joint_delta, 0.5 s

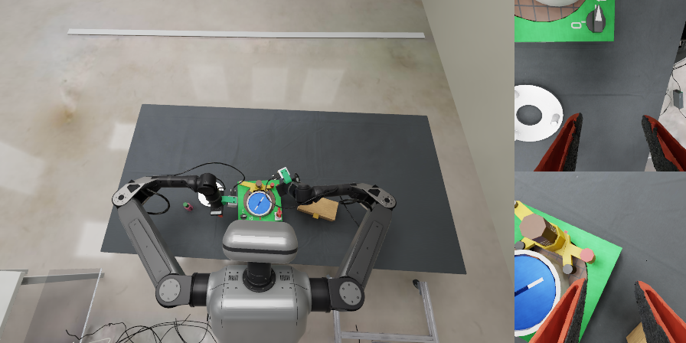R joints 31 144 -47 -42 -80 72, 427 -100 180, 48 26 -84, 47 -88 -1, 39. L joints -38 140 -49 -7 83 -3, 298 179 187, -20 -10 -97, -98 -5 20, 49. Camera 78 5 1225, 37 1 -93, 3 -100 0

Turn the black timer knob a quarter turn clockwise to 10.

R551421534531522487501 L500500500500500500501
